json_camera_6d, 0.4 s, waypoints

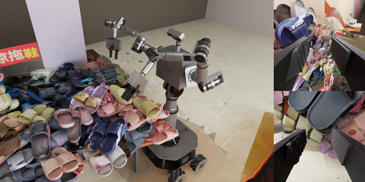R -214 -312 1923, -9 87 48, -88 -30 37, 48. L -67 41 1259, -59 81 -2, -38 -30 -88, 40. Camera 1197, 0 -83 -56
{"right": {"position": [-0.214, -0.312, 1.923], "rotation": [-0.467, 0.386, -0.795, -0.879, -0.295, 0.373], "gripper": 0.048}, "left": {"position": [-0.067, 0.041, 1.259], "rotation": [0.711, 0.512, -0.482, -0.379, -0.297, -0.876], "gripper": 0.040}}

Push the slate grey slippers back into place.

{"right": {"position": [-0.219, -0.301, 1.944], "rotation": [-0.383, 0.472, -0.794, -0.923, -0.240, 0.302], "gripper": 0.047}, "left": {"position": [-0.067, 0.044, 1.262], "rotation": [0.712, 0.505, -0.488, -0.383, -0.304, -0.873], "gripper": 0.040}}
